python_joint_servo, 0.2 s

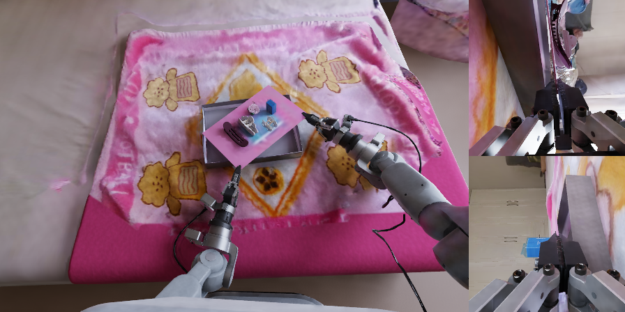R joints -30 68 -20 24 104 -35 -54, 625 -130 57, 63 77 -6, -4 -5 -100, 2. L joints 80 -75 2 -79 -105 -18 33, 426 75 56, 97 -23 -6, 6 -2 100, 3. Camera 102 25 803, 44 8 -89, 6 -100 -6
right.servo_j([-0.515, 1.188, -0.344, 0.420, 1.813, -0.618, -0.948])
right.gripper.move(0.002)
left.servo_j([1.389, -1.315, 0.042, -1.383, -1.827, -0.313, 0.584])
left.gripper.move(0.003)

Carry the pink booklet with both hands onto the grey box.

right.servo_j([-0.506, 1.195, -0.353, 0.403, 1.806, -0.626, -0.937])
right.gripper.move(0.000)
left.servo_j([1.385, -1.307, 0.067, -1.389, -1.846, -0.343, 0.559])
left.gripper.move(0.000)
